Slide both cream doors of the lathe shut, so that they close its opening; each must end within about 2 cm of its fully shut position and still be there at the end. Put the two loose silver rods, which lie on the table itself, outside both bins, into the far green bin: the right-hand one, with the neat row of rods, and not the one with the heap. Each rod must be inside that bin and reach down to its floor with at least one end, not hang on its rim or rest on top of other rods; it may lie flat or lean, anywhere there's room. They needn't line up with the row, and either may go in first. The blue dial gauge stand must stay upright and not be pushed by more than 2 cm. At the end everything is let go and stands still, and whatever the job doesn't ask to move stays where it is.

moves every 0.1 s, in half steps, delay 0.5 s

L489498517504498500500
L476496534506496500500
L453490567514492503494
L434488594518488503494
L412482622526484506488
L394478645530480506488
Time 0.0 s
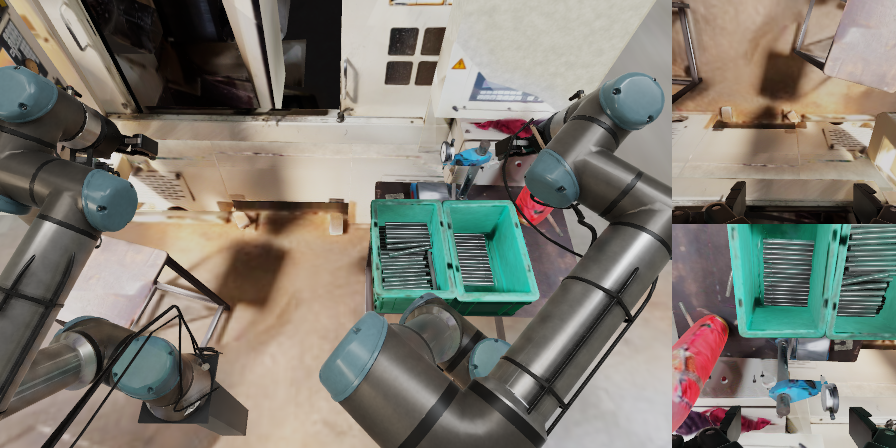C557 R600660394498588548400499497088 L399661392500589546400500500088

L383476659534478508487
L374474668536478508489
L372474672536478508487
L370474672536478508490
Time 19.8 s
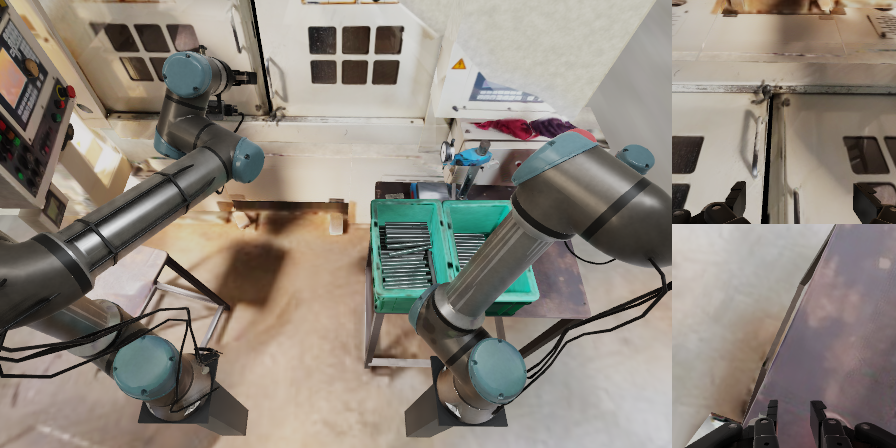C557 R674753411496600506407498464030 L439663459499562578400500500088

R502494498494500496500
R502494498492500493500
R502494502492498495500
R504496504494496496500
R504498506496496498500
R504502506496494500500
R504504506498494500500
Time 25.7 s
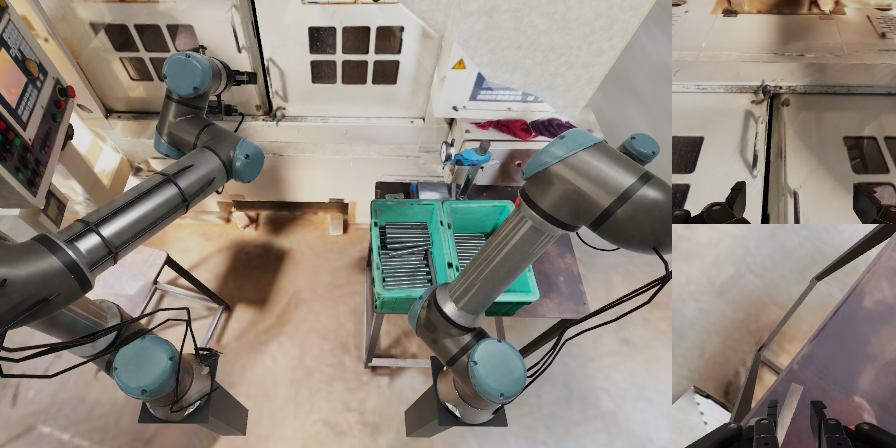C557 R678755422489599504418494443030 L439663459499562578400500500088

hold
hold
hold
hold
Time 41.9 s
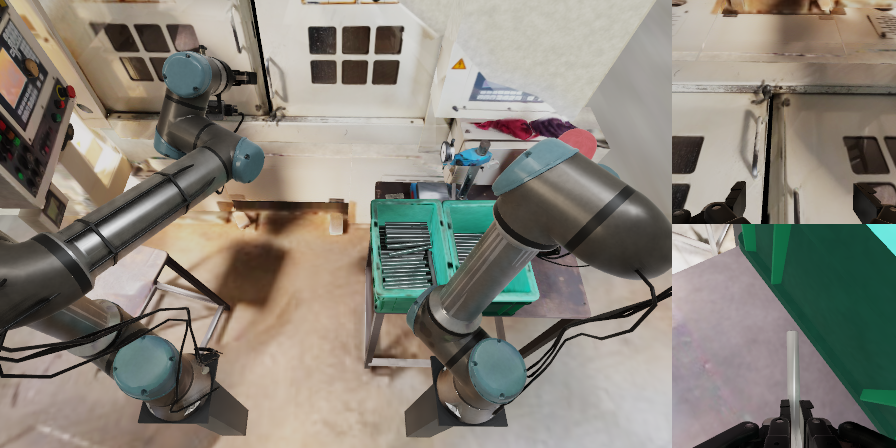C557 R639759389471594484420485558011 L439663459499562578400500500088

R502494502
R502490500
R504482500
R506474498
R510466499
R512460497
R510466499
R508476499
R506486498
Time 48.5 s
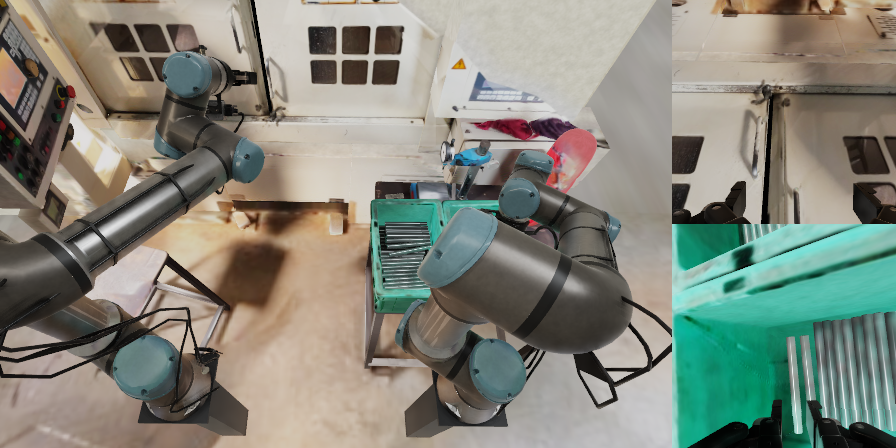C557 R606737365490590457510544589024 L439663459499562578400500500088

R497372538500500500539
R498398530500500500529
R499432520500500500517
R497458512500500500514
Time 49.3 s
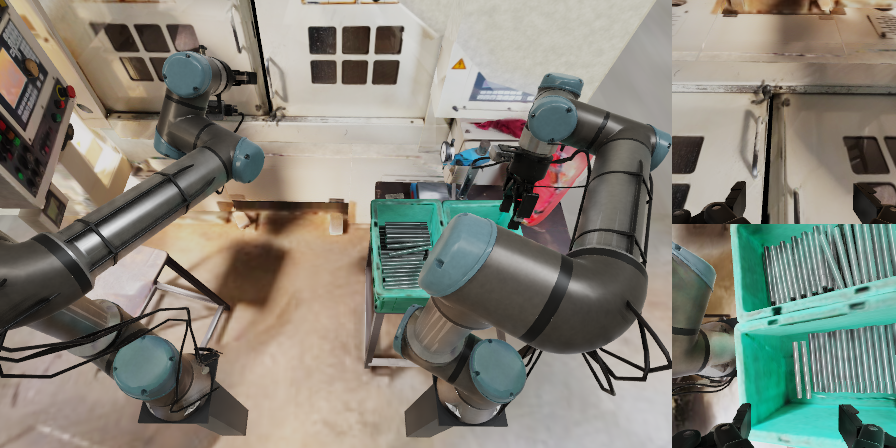C557 R606699379490590457510544590081 L439663459499562578400500500088

hold
hold
hold
hold
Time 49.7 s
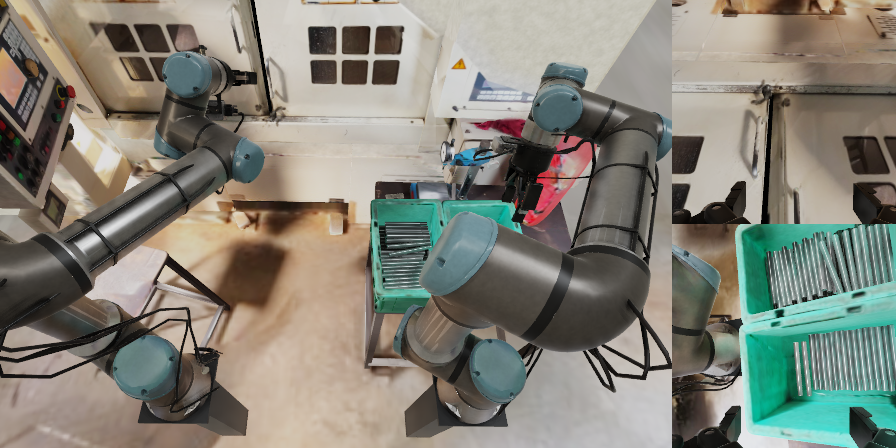C557 R606695380491590457510543590088 L439663459499562578400500500088

hold
hold
hold
hold
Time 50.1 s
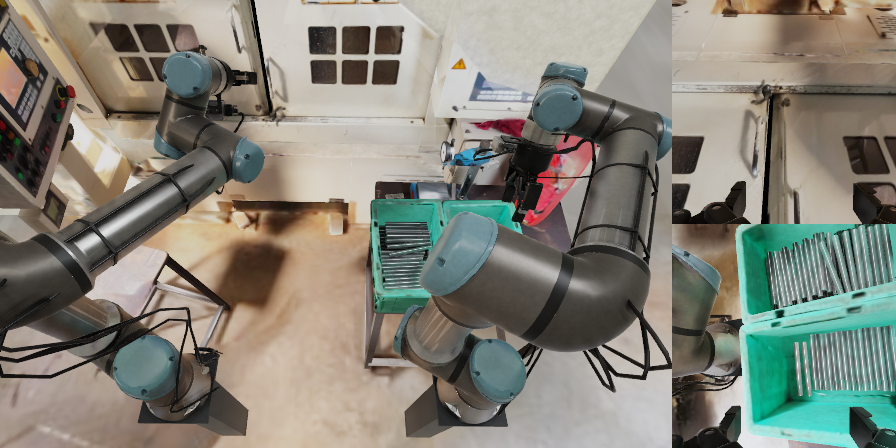C557 R606695380490590457510543590088 L439663459499562578400500500088

hold
hold
hold
hold
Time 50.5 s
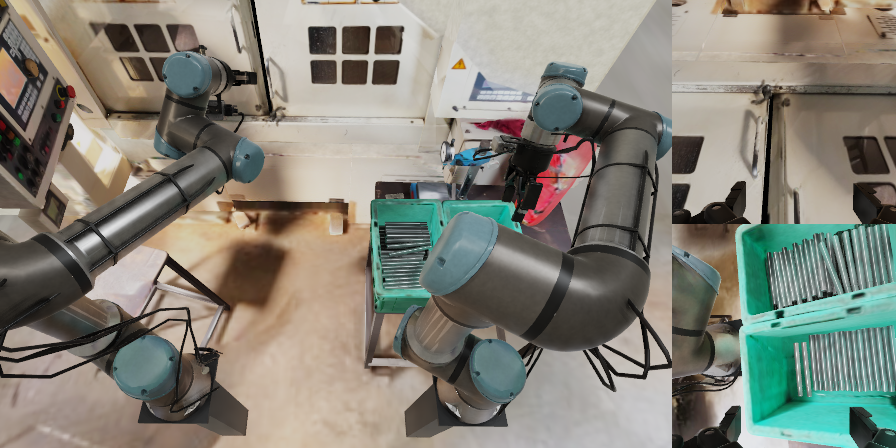C557 R606695380490590457510544589088 L439663459499562578400500500088

done
